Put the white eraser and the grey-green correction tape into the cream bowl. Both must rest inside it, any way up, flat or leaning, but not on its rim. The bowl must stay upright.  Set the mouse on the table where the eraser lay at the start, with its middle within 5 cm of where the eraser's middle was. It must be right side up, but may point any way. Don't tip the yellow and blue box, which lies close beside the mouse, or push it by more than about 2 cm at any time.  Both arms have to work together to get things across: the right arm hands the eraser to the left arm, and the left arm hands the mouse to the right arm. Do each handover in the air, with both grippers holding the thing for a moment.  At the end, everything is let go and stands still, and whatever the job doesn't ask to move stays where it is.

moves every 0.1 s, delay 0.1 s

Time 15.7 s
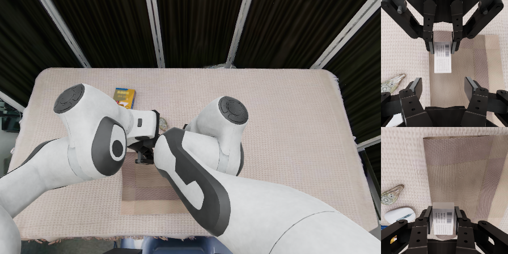C568 R495674298465594501498500400028e545549206 L479665298538593499498500400058e430547201

hold
L506507500
L511513501500501500500
L509511502
L507509502
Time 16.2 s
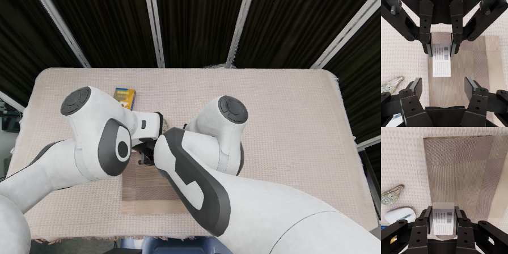C568 R495674298465594501498500400028e545549206 L482668298538593498498499400058e432547203

L506507501
L508510500
L505508501
L503505501
L502504501
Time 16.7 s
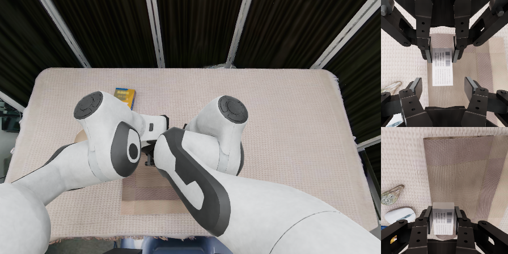C568 R495674298465594501498500400028e545549206 L485672298538593498498499400058e434548207

L503507501
L503508501
L504507501
L503505501
L502502501501500500460
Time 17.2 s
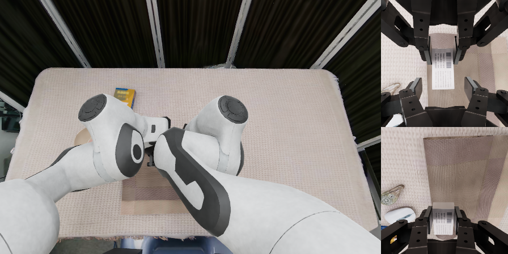C568 R495674298465594501498500400028e545549206 L486675298538593498498499400058e435548209

L501500501501500500460
L500499500500500500460
L500500500500500500460
L500500500500500500466
L500500500500500500472
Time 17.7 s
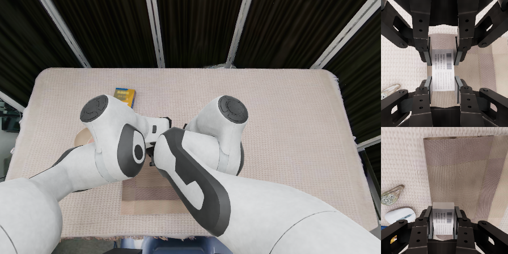C568 R495674298465594501498500400028e545549206 L486675299538593499498500400028e435548210

L500500500500500500472
L500500500500500500472
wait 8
R500500500500499500523
R501499500500499500523
R501499500500500500523
